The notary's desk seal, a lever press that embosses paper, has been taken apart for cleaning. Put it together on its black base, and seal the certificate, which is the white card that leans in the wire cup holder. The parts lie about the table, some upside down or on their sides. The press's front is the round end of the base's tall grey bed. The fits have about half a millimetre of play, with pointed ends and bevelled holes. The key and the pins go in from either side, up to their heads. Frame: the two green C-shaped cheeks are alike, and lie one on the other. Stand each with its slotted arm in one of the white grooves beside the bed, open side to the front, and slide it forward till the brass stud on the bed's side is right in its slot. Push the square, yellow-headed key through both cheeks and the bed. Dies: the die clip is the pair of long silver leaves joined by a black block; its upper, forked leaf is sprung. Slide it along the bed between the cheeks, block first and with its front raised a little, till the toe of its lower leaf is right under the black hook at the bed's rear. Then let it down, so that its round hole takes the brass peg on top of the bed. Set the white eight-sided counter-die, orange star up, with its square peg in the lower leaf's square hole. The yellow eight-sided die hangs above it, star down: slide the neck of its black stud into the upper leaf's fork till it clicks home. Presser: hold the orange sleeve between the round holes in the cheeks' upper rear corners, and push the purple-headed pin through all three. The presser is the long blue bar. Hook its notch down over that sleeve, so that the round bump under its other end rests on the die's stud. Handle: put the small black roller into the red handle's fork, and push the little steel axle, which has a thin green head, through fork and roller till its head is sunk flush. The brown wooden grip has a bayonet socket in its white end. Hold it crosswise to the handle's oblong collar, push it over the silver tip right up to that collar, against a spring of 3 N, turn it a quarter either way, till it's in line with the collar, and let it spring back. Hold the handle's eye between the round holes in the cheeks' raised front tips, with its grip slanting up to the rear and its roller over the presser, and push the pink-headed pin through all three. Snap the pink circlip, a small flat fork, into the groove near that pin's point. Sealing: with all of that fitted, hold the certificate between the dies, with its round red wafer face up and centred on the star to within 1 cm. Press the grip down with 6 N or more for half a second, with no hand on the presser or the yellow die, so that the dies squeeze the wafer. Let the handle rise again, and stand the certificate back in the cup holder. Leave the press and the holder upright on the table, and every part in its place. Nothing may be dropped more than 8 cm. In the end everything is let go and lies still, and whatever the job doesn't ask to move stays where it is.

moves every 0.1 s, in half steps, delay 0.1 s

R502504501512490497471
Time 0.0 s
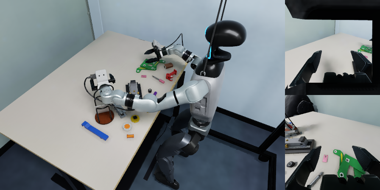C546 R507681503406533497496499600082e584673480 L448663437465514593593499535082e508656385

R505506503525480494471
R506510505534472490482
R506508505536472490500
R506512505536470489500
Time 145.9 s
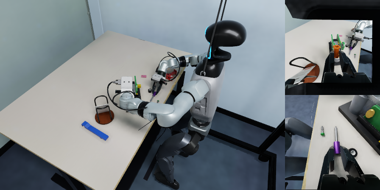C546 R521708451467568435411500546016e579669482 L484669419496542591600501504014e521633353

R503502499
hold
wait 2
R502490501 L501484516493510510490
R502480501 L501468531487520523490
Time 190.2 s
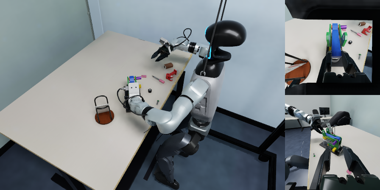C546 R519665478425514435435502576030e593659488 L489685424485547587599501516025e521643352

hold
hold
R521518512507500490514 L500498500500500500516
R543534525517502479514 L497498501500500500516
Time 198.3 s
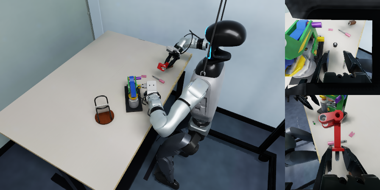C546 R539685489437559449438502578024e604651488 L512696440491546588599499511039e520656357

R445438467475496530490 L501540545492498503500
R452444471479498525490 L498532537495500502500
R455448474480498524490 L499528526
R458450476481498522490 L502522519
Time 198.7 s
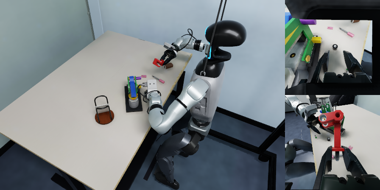C546 R531677484431542441436502577024e600654488 L513702448490549587599499512039e518663365

R457448475480498524490 L504516520
R468462483483500516490 L504512515
R474468485486500515490 L505506509
R477470487489500515490 L506500505
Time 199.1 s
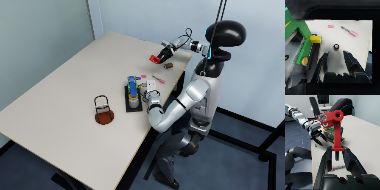C546 R525671481428529437435503576024e597657488 L512705450489550586599500513039e518666368

R481472489490500513490 L508496506
R483474490492498512490 L508496506
R484474492493498510490 L508496506
R486476493493498510490 L506496505
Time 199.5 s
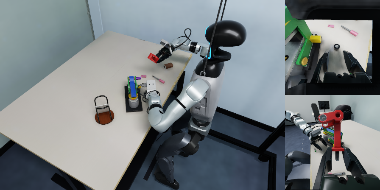C546 R521668479427522436435503576024e595658488 L512705450489550586599500513039e518666368

R486478491494498508490 L507496503
R487480490491498509490 L504498502
R491484491495500506490
R496488494496500505490
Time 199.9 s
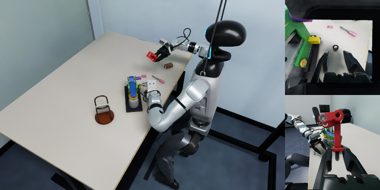C546 R519666478426517435434502575024e593659488 L512705451490550586599501512039e518666368

R498490495
R500490496
R499490497
R499490497
R499492497
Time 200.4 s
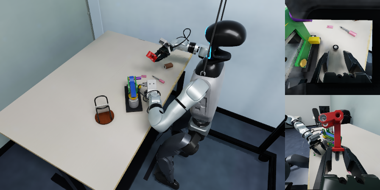C546 R519666478426516435434502576024e593660488 L512705451490550586599501512039e518666368

R499492497
R499494497
hold
hold
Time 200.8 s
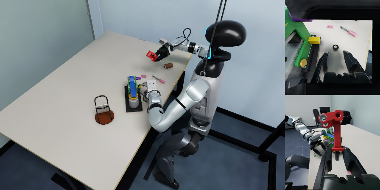C546 R519665478426515435434502575024e593660488 L512705451490550586599501512039e518666368

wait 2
L501510512
L501520521
L498524523
L494522517
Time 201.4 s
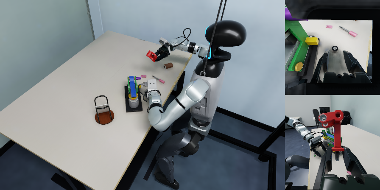C546 R519665478426515435434502575024e593660488 L513707453490550586599500511039e518668370

L496516514
L497514512
L498512513
L499508511
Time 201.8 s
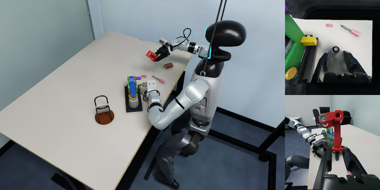C546 R519665478426515435434502575024e593660488 L512710456490550586599500512039e519670374

L498508508
L498508510
L500508509
L500504504
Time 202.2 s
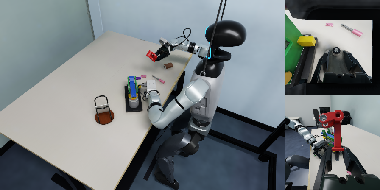C546 R519665478426515435434502575024e593660488 L512711457490550586599501512039e519671375

hold
L500498500499500502460
L500498500499500502460
L502498501499500502474
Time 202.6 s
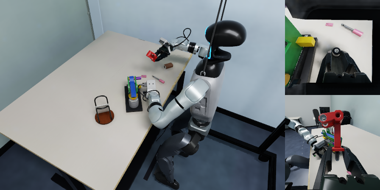C546 R519665478426515435434502575024e593660488 L512712458490550586599501511024e519671376

L500498500500500500479
L500500500500500500479
L500500500500500500479
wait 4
R504524495506506487490 L500488500
R510546489514514476490 L500478500
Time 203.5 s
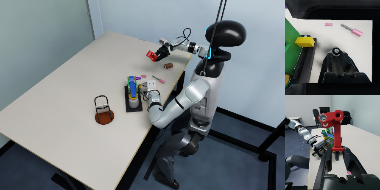C546 R519665478426516435435502576024e593659488 L513711458490550586599501511022e519670376

R515564483519518465490 L500462500
R517570477518518462490 L498452499
R517570479518518462490 L506438483506490501490
R517570479517518464490 L513432468511484501490
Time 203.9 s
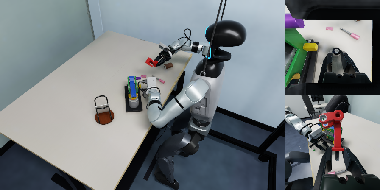C546 R521674475424536446444505583024e597656488 L512705457489550586599502512022e517668374

R513550486510512474490 L512448475509486500490
R516554485510512474490 L518480467513482500490
R515558487515516469490 L522510449517474501490
R519570483517518464490 L520534450516474503490
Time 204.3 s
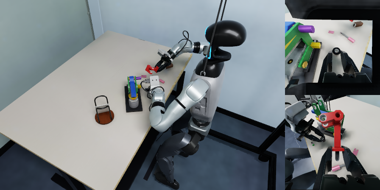C546 R523682472427553456452506588024e598655489 L515700451480546586597501523022e520667368

R522572482518520462490 L514542471515484505490
R524578478516520461490 L502536501509492504490
R523572480516518461490 L498528513
R520554485512512470490 L502514514
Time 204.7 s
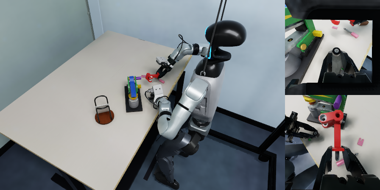C546 R525692469435570472464504593024e594657489 L516706446469539587594501533022e527671363

R520548490510510474490 L503510504
R518544491510510478490 L504506500
R515542487508510479490 L504504500
R515536492507508481490 L504504500
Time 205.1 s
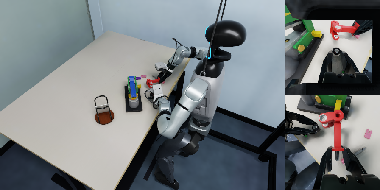C546 R527699467443580481470502595024e589662487 L516707448469539587594502533022e527672364

R512526494504506486490 L504504500
R509522495502502490490 L504502500
R504522495501502494490e496496503 L504502500
R504524495e497496501
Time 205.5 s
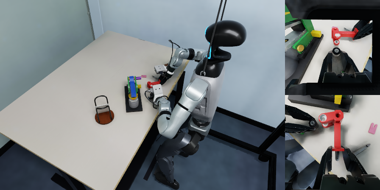C546 R528702466448584485474501596024e586664486 L516707448469539587594501533022e527673364

R503526493500500496490
R503524493
R502518496
R501512498
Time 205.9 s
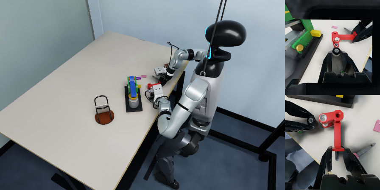C546 R528705466450585485474501596024e586664487 L516707448469539587594501533022e527673364

R502510496
R502508496
R502508496
R500508496
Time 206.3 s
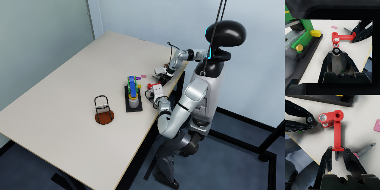C546 R528705466450585486474501597024e586664486 L516707448469539587594501533022e527673364

R501506498
R500504500
hold
hold
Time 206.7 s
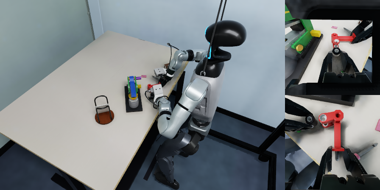C546 R528706466450586486474501597024e586664486 L516707448469539587594501533022e527673364

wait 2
L502502501
L503504504497498501490
L503506504
L502504501
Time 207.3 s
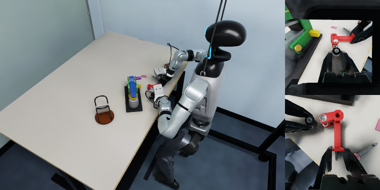C546 R528706466450586486474501597024e586664486 L517708448470540587594501533022e528673365

L497500505
L495498511
L493500514
L491502514
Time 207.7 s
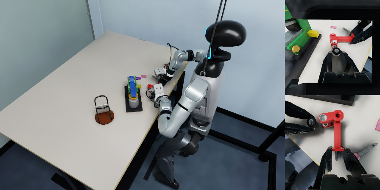C546 R528706466450586486474501597024e586664486 L517708450469540587594501533022e528674366

L491504509
L493504506
L494504504
L496502505
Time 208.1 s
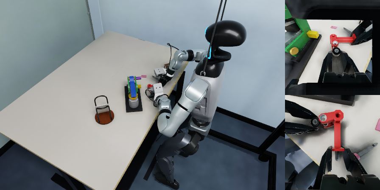C546 R528706466450586486474501597024e586664486 L516708451469540586594502533022e527674367

L496502505
L494502504
L494502504496500498490
L496500503492500498490
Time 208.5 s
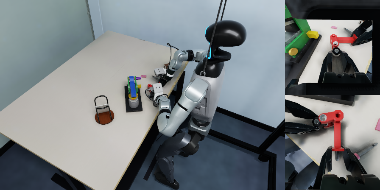C546 R528706466450586486474501597024e586664486 L516708452469540586594502533022e527675368

L496500503490498498490
L496500503490498498490
L496500503491498496490
L496500503489498495490
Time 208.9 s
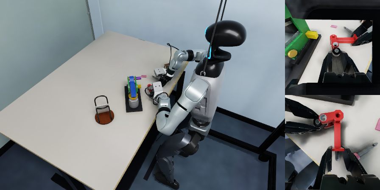C546 R528706466450586486474501597024e586664486 L516708452469544584594503533022e526674370

L496500503489498495490
L496500503488500497490
L495500506492500498490
L493500510
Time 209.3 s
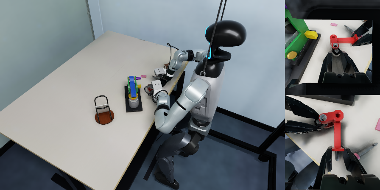C546 R528706466450586486474501597024e586664486 L516708453470550582594503533022e524674372

L491500514
L487500514
L489500508
L491500505
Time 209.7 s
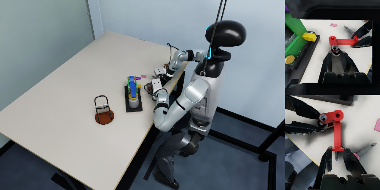C546 R528706466450586487475500597024e586664486 L516708455471551581595502532022e523674374

R502500496 L493500501
R502500496 L493498501
R502500496 L493498501
R502500496 L493498501
R500500496 L493498501
